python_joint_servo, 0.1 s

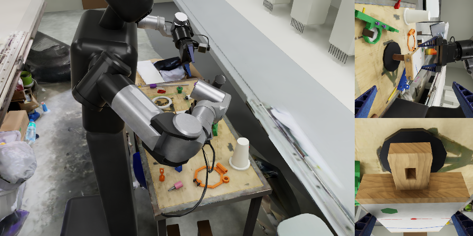R joints -57 -59 57 -115 -90 59 51, 287 -30 122, -8 50 -86, -99 -16 0, 92. L joints -11 73 -10 -80 143 81 100, 328 267 210, 16 -91 -37, 5 -37 93, 100. Camera 113 -981 905, 9 78 -62, 99 -12 0
right.servo_j([-0.992, -1.037, 0.990, -2.016, -1.569, 1.034, 0.888])
right.gripper.move(0.092)
left.servo_j([-0.190, 1.271, -0.172, -1.388, 2.500, 1.420, 1.739])
left.gripper.move(0.100)

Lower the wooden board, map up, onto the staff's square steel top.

right.servo_j([-0.984, -1.035, 0.991, -2.013, -1.564, 1.027, 0.875])
right.gripper.move(0.051)
left.gripper.move(0.101)
